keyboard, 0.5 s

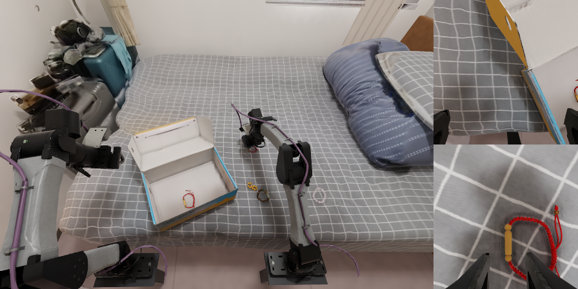R 181 768 620, -12 95 28, 91 -1 42, 28. L -360 513 347, 1 88 47, 100 0 0, 90. Camera 821, 1 78 63, 100 -1 0

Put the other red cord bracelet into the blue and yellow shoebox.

R> a1 f3 w1
